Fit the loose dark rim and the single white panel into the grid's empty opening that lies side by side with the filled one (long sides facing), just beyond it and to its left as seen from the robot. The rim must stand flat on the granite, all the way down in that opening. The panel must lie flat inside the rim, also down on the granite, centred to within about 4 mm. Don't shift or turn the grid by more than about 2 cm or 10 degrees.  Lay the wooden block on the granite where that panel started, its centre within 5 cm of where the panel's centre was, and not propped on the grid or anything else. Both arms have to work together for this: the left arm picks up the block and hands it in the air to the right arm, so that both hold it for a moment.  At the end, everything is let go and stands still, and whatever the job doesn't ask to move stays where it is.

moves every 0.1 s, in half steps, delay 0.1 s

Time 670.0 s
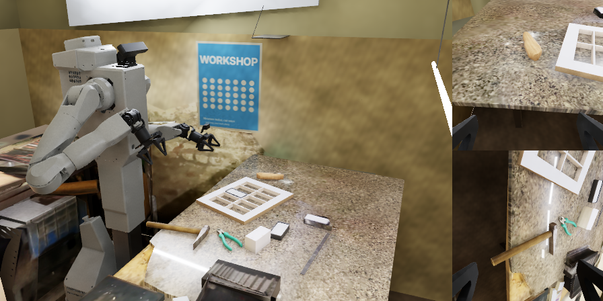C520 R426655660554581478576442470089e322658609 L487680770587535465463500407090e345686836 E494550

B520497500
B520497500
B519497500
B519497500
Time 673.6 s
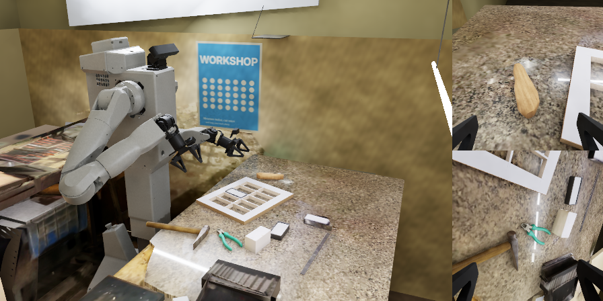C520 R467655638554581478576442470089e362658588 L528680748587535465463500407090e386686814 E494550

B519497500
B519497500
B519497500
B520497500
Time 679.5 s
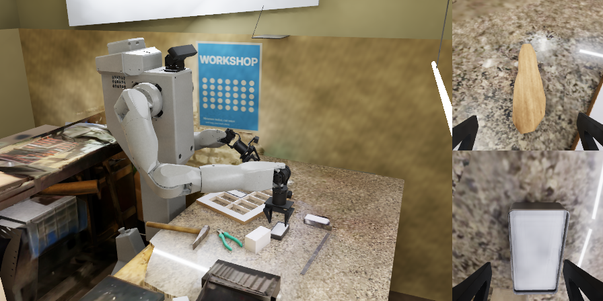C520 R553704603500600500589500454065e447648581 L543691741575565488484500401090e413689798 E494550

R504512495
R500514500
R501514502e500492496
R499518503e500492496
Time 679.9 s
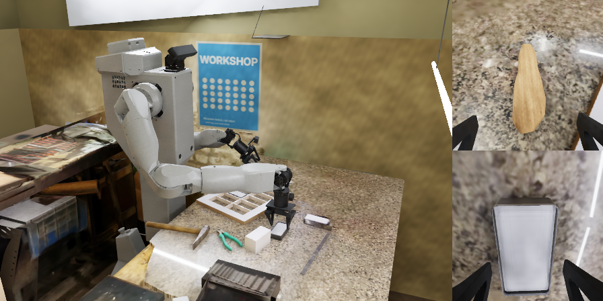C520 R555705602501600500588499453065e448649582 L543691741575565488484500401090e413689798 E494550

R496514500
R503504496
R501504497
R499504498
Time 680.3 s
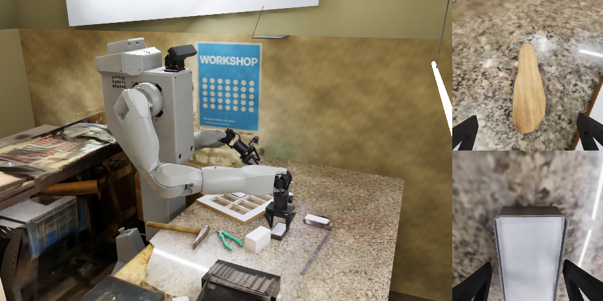C520 R554708602500600500588500453065e448648582 L543691741575565488484500401090e413689798 E494550

hold
R499502498499500498494
R499502498499500498494e501488493
R497502499500500500489e502488495
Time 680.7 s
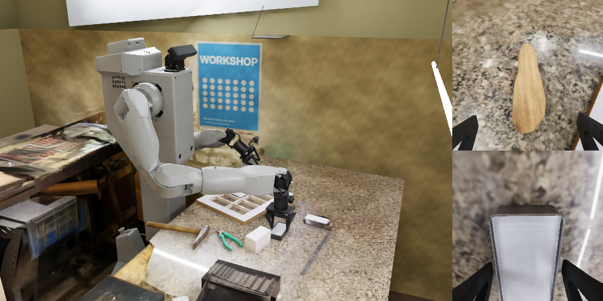C520 R555709602501600500588499453061e448648582 L543691741575565488484500401090e413689798 E494550

R496500497499500503489
R505492497499500498489
R504496503499500498489
R500500500500500500494
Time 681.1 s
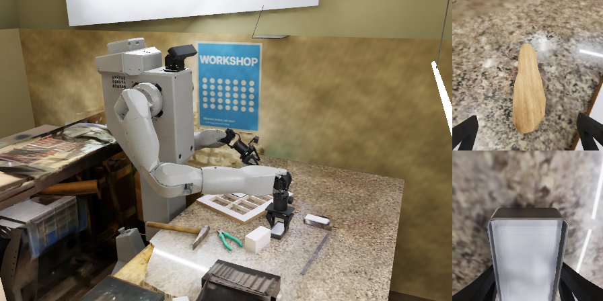C520 R554709602500600500588499453051e448648581 L543691741575565488484500401090e413689798 E494550

R500500500500500500494
R501498502500500500494
R500498500500500500505
hold
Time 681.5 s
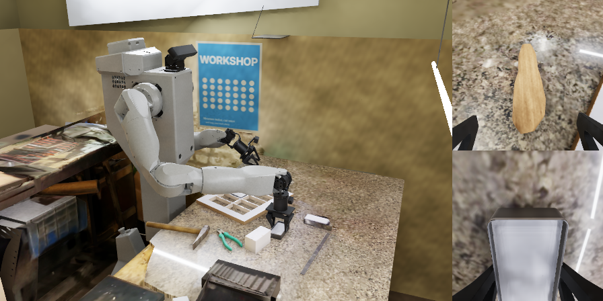C520 R555709602501600500588499453051e448647581 L543691741575565488484500401090e413689798 E494550

hold
R500496500
R500492500
R500486500
R499480498
R500474500
R500470500
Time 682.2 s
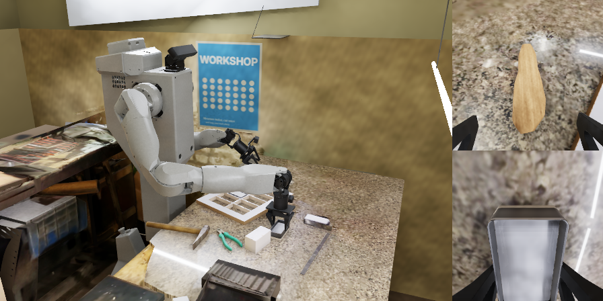C520 R555706602501600500588499453051e448645580 L543691741575565488484500401090e413689798 E494550

R500446500
R499422498e504448473
R498412522499490498500e508440473
R497408542496480497500
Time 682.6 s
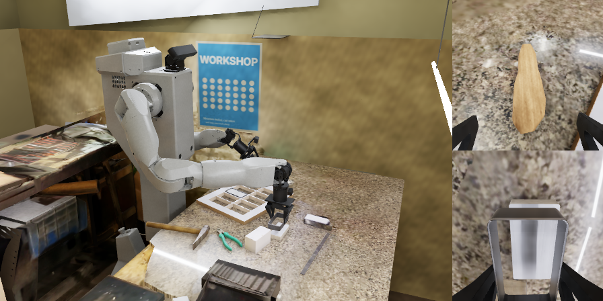C520 R553698604499600500589501454051e449641578 L543691741575565488484500401090e413689798 E494550

R491446582497464499500
R482486611498454501500
R472510628498450505500
R471512629498448505500e538480516
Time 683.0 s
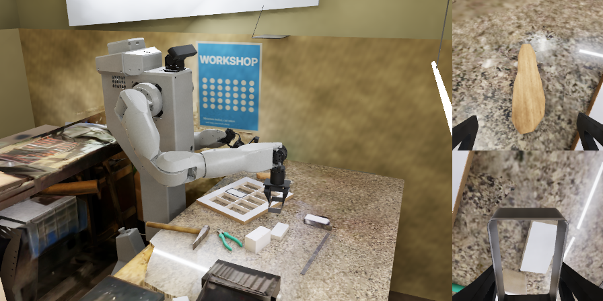C520 R551688618500600498597500477051e452635576 L544691741575565488484500401090e413689798 E494550

R479502624498448501500e544470515
R485486617497448499500
R492480617496448497500
R481494623498448501500
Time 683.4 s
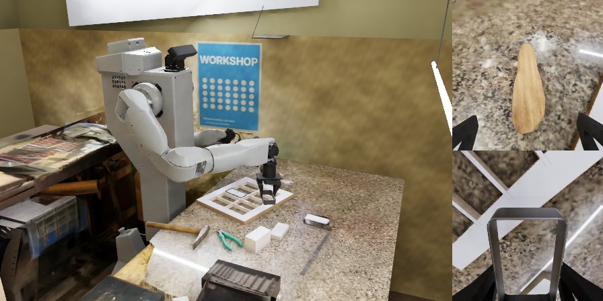C520 R545690642498600496599502513051e460632580 L544691741575565488484500401090e413689798 E494550

R475504628497448504500e562474540
R475504624497448504500e566468544
R484490624498448501500
R490482627499450498500
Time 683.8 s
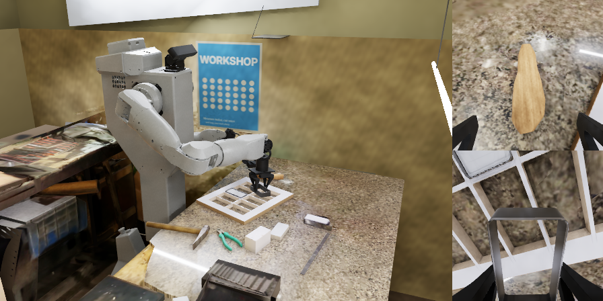C520 R539693666496600493588507548051e470630589 L544691741575565488484500401090e413689798 E494550

R478498616498454501500
R467510608498460501500
R461516577498476501500e529498539
R459518551498488501500e517498523
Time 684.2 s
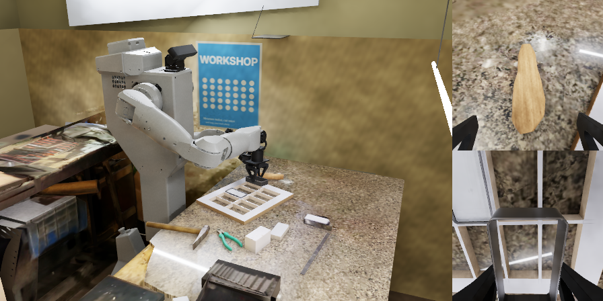C520 R535693688499600492570506571051e480629599 L543691741575565488484500401090e413689798 E494550

R462518527
R470512520
R474514516
R476518510
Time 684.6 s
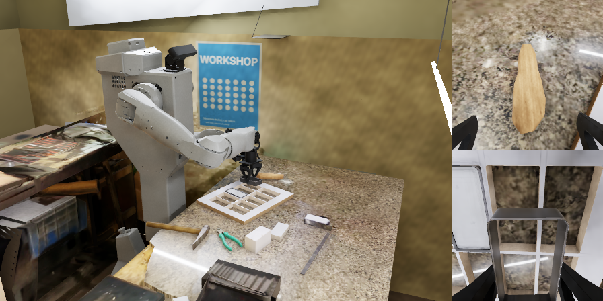C520 R529696694499600491568507573051e482630602 L543691741575565488484500401090e413689798 E494550

R482516505
R488512504
R490508503
R490508503
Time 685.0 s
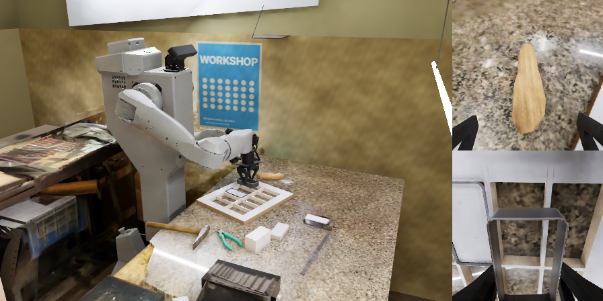C520 R526699695499600491567508573051e481632602 L543691741575565488484500401090e413689798 E494550

R490508503
R492508502
R492506502
R495504503e491514500
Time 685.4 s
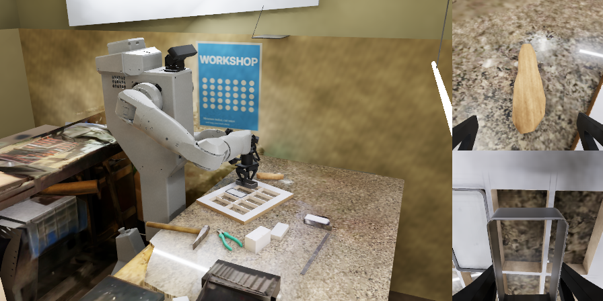C520 R525700695499600491567508574051e481633602 L543691741575565488484500401090e413689798 E494550

Re493512499
R496502502
hold
hold
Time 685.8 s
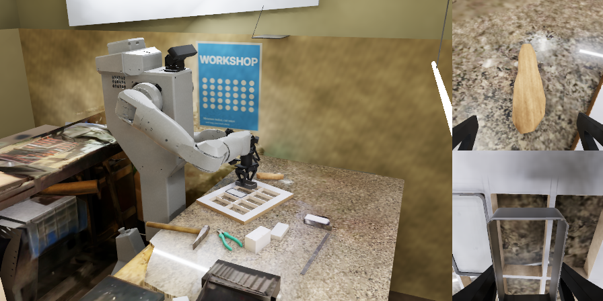C520 R524701695499600491567507573051e480635602 L543691741575565488484500401090e413689798 E494550

hold
R495508494501500502500
R489516488500500504500
R490514489
R491514496
R491514500
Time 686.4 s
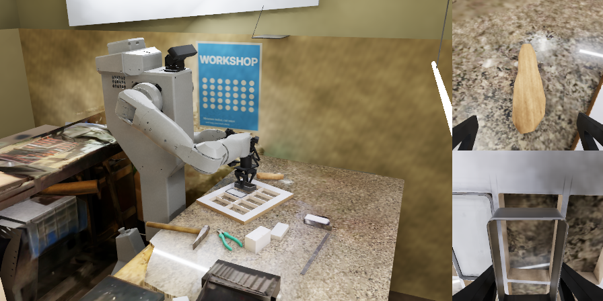C520 R523703693497600491567509573051e479636601 L543691741575565488484500401090e413689798 E494550

R492514502
R495512503e490518503
R496506505e492518502
R492502506
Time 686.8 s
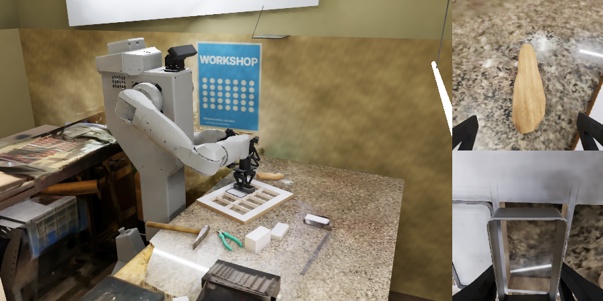C520 R522705694497600491567509574051e478637601 L543691741575565488484500401090e413689798 E494550

R495500507
R496500509
R497502508
R499504507
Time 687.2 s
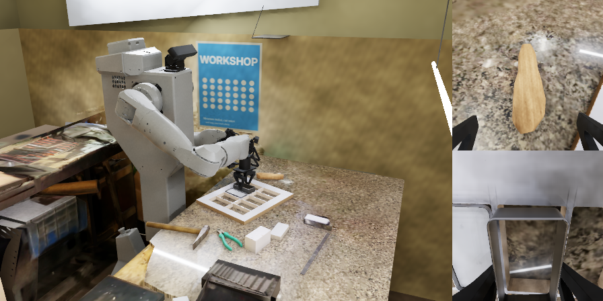C520 R522705694497600491567508573051e478638602 L543691741575565488484500401090e413689798 E494550

R498504505
R498506505
R497508504
R499510503
R499510503
R499508503
R496508502
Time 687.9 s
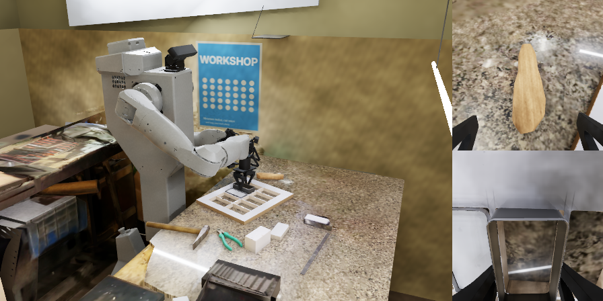C520 R522706695497600491567509573051e478639602 L543691741575565488484500401090e413689798 E494550

R496506502
R496506502
R497504504
R497504504
R496504502
R496504502
R496504500
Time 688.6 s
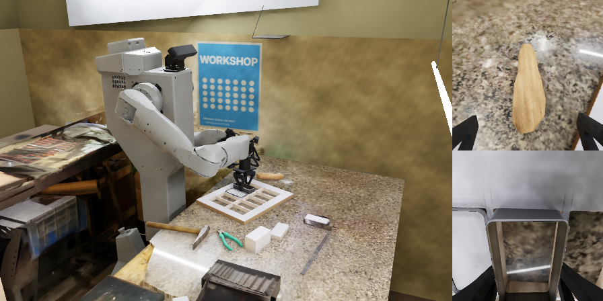C520 R522707695498600491567508574051e478639603 L543691741575565488484500401090e413689798 E494550

R498496501
R498496501
R500494500504500498500
R499494498505500497500
R500496496507500496500
R500494496507500496500
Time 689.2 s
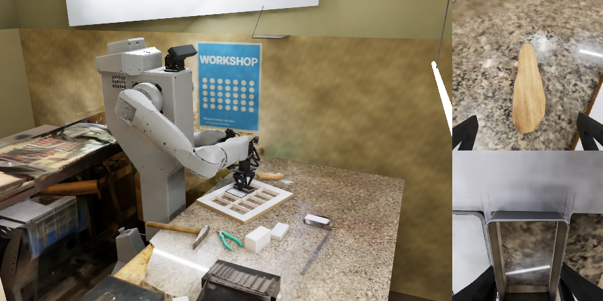C520 R522707695499600493567506574051e477640602 L543691741575565488484500401090e413689798 E494550

R502494495507500496500
R502492495506500495500e479514486
R502494495504500495514e482514491
R498498496502500499506
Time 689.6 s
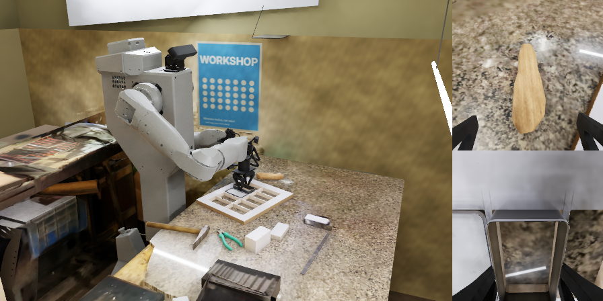C520 R522707695501600498568501574053e474641600 L543691741575565488484500401090e413689798 E494550

hold
R503496496
R503496496
R501496497
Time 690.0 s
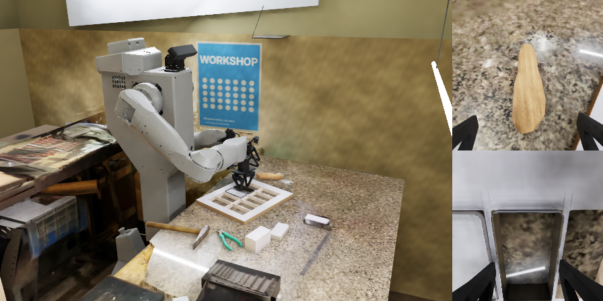C520 R522707695501600498568501574057e473642599 L543691741575565488484500401090e413689798 E494550

R502496499
R501498497
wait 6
R502486499
R502474499
R501448497
R506424499
R523426463502516495500
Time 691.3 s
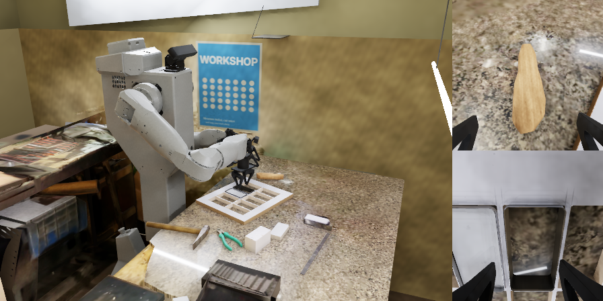C520 R520701694499600497567503574057e473640597 L543691741575565488484500401090e413689798 E494550

R536442427502532495500
R540474391502542499504
R544492377500546500500e454460434
R543500376500548500506e455460440
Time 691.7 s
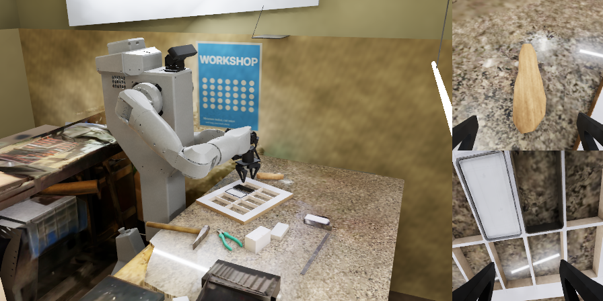C520 R527691679501600498582500558059e469634589 L543691741575565488484500401090e413689798 E494550

R546494377499548498500
R554488379502550495505
R547496378501550497500
R543498380499550498500e464478465
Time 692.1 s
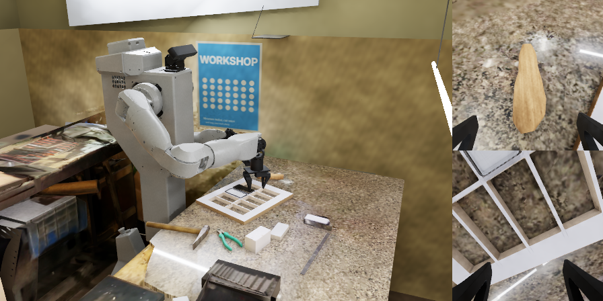C520 R536690655500600498596500527065e460630579 L543691741575565488484500401090e413689798 E494550

R542500381502550499500e469478471
R545498379501548497506
R550492376498550496506
R547494378499550498506
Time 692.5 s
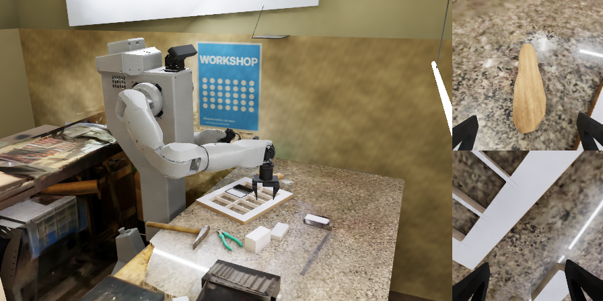C520 R543691631499600499600500492069e453627574 L543691741575565488484500401090e413689798 E494550

R544498382502548499500
R543504389501542497500
R540514395499540498500
R522536439500524500500
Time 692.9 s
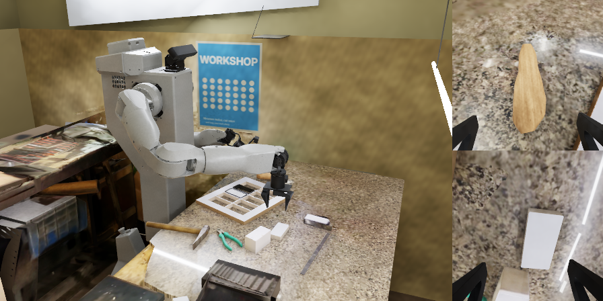C520 R553689608500600499592499461073e451626572 L543691741575565488484500401090e413689798 E494550

R509550475500510500500
R500542504
R501530511
R504512507
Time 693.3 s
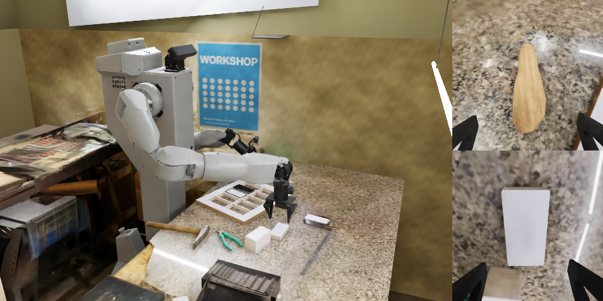C520 R554697601499600499588500453073e450629573 L543691741575565488484500401090e413689798 E494550

R505502504
R505498502
R505498502
R505498502
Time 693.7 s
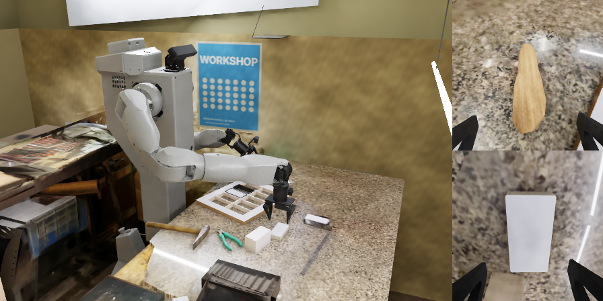C520 R553699601499600499589500454073e450630573 L543691741575565488484500401090e413689798 E494550

R504498503
R504498503
hold
hold
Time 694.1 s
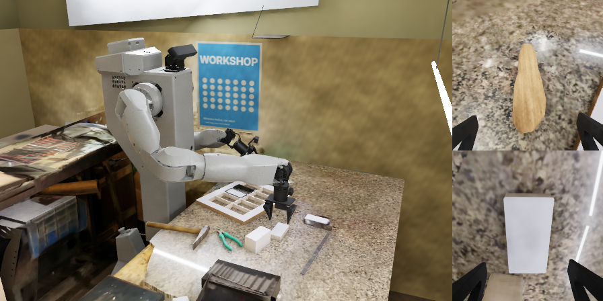C520 R554699602500600499589500454073e451631573 L543691741575565488484500401090e413689798 E494550

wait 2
R503516501500500500496
R503530501
R499526503
R494528505501500502495
R497526504500500500495
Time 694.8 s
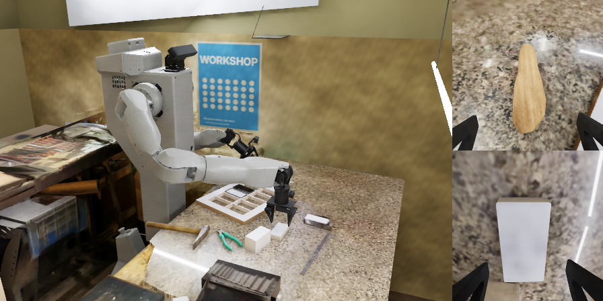C520 R555702601501600499589499453068e451632574 L543691741575565488484500401090e413689798 E494550

R499524503
R497520504
R499512503
R498510501
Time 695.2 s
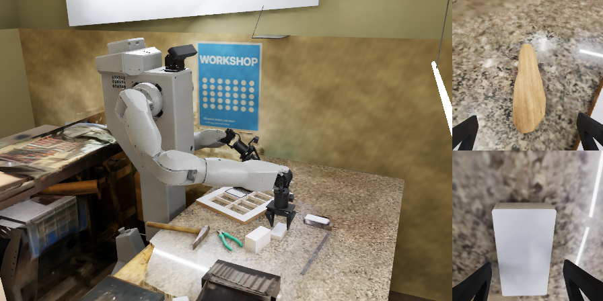C520 R555706602501600499588499453065e451634575 L543691741575565488484500401090e413689798 E494550

R498512501
R496514502
R496512502
R499510503
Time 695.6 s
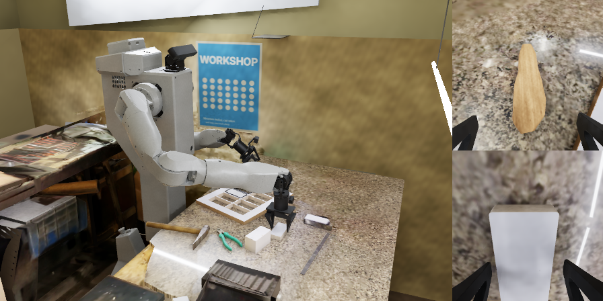C520 R555708601501600499588499453065e451635576 L543691741575565488484500401090e413689798 E494550

R501506502e498512505
Re496512505
R496504502501500502462
R495504503501500502462
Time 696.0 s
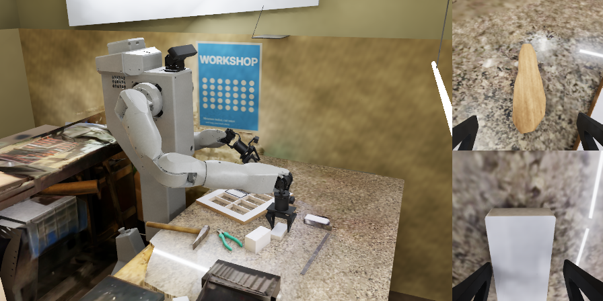C520 R556709602501600499588499453057e451637577 L543691741575565488484500401090e413689798 E494550

R496502500500500500477
R496502502500498500481
R497502499500500500481
R498502501500500500481
R498490501
R497480499
R500448500
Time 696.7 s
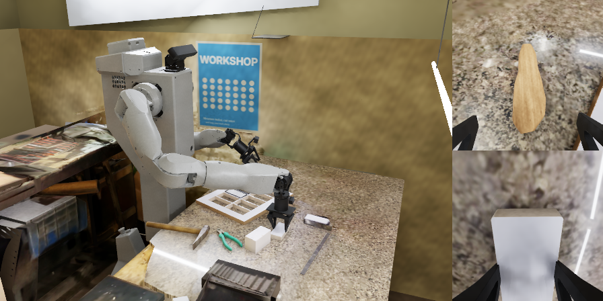C520 R555709602501600500588499453047e451637576 L543691741575565488484500401090e413689798 E494550

R501422497
R505404522498488496490
R503406548498476496490
R489442587497462499490
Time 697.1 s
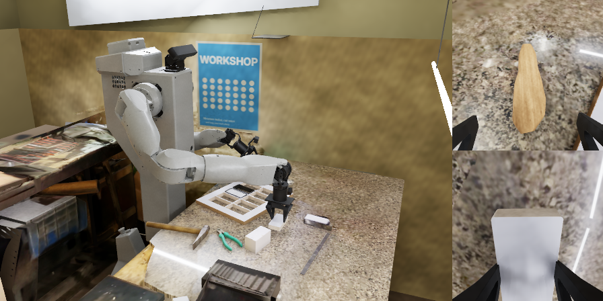C520 R553697605499600500591500458047e451632574 L543691741575565488484500401090e413689798 E494550

R483474610498454501490
R477492623497450504490
R479490624496450502490
R482482620497448499490
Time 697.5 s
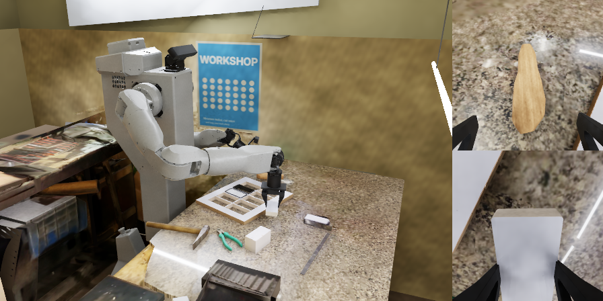C520 R548694626497600497599503488047e455629576 L543691741575565488484500401090e413689798 E494550

R486478620499448498490
R483482618498450501490e553474531
R482486620496450502490e558474537
R485480621498448501490
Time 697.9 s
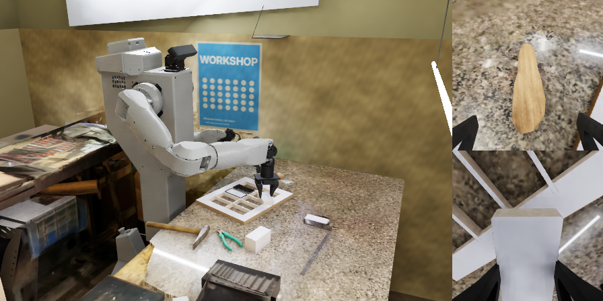C520 R543694649496600495597505523047e464628581 L543691741575565488484500401090e413689798 E494550

R487476622497448499490
R482484620497450499490
R478488622498450501490
R475492611498456501490
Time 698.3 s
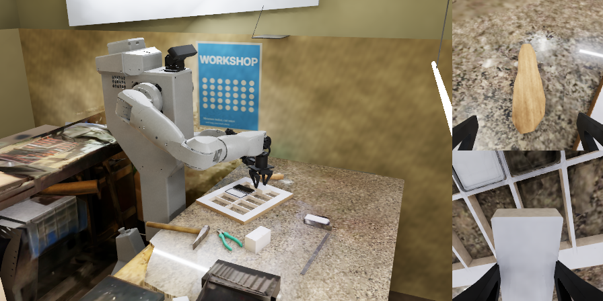C520 R539693672498600493583506556047e474627591 L543691741575565488484500401090e413689798 E494550

R473494600497462499490
R468502571498478501490
R463508546498490501490
R467512524
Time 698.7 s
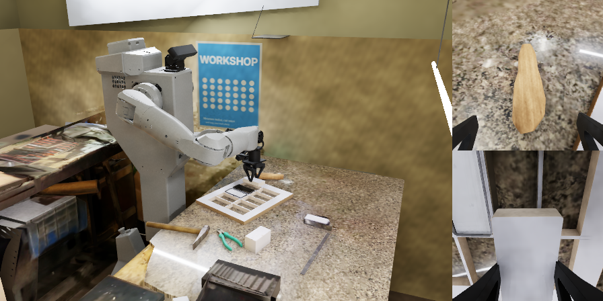C520 R533693691499600491568507573047e482627600 L543691741575565488484500401090e413689798 E494550

R467516515
R474514511
R481510508
R490508503
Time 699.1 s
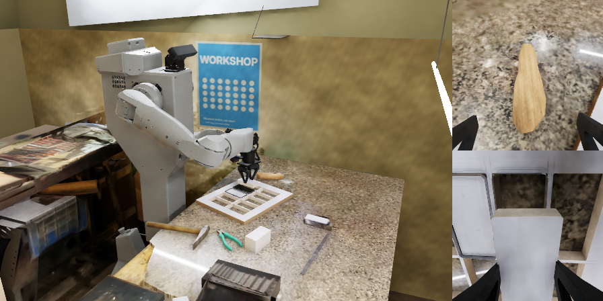C520 R527697693498600490568508573047e482630601 L543691741575565488484500401090e413689798 E494550

R492504502
R494504501
R494504501e490516498
R496502500e490516498
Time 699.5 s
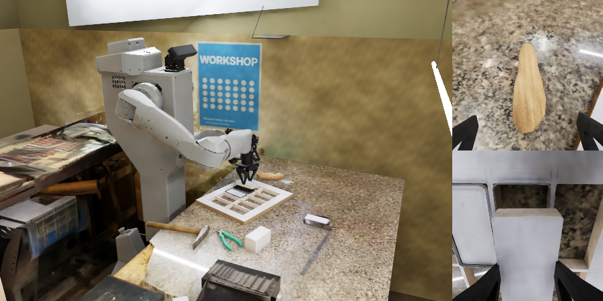C520 R525699694499600490568508573047e481631601 L543691741575565488484500401090e413689798 E494550

R492504502
R496500500
R499496498
R502494499
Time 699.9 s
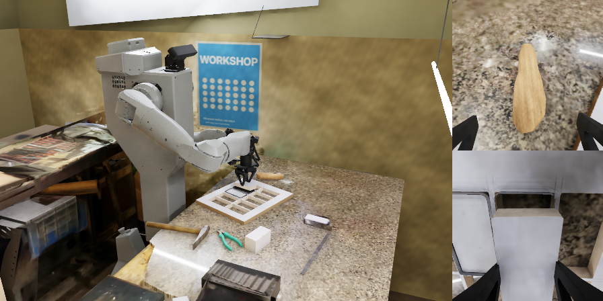C520 R523701694498600491568508573047e480634601 L543691741575565488484500401090e413689798 E494550

R502494499
R504494498
R504494498
R502494499
R502494499
R502496499
R502496499
R502496499
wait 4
R495502498499498498490
R489508497
R487514498
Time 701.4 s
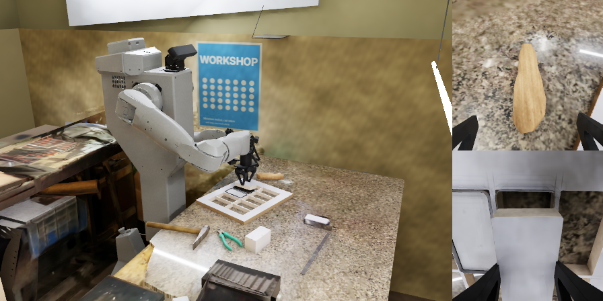C520 R523700694499600490567507574047e480634601 L543691741575565488484500401090e413689798 E494550

R486518498
R491516500
R490514503e489522501
R493510504e490522503
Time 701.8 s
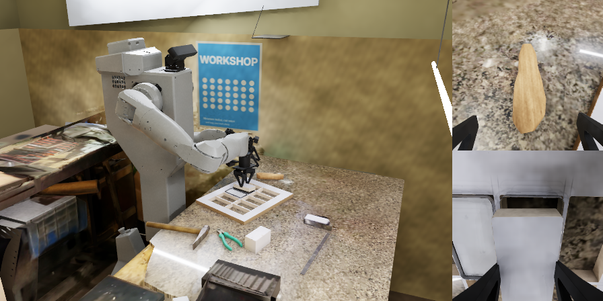C520 R522703693501599490567507574047e479635601 L543691741575565488484500401090e413689798 E494550

R490508507
R492504506
R493504508
R496504509
R497506508
R497508508
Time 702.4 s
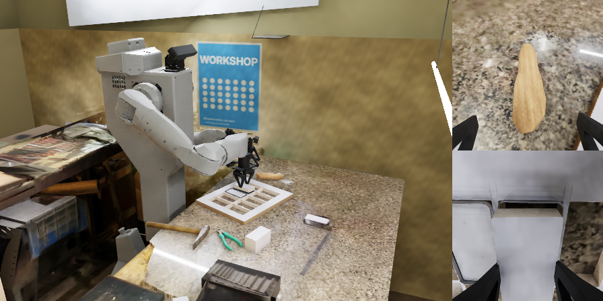C520 R522703694500600490567507573047e478637601 L543691741575565488484500401090e413689798 E494550

R498508505
R499510503
R496512502
R496510502
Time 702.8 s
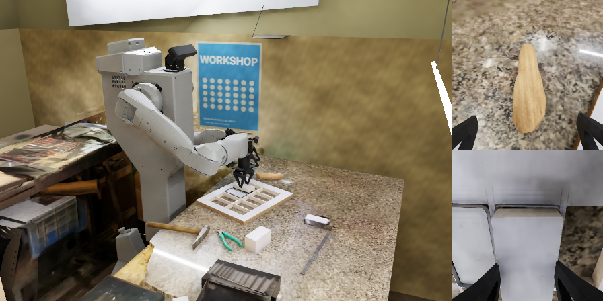C520 R522704695500600490567507573047e478637602 L543691741575565488484500401090e413689798 E494550

R496508502e494512501
R496508502e494512501
R495510503
R495508503
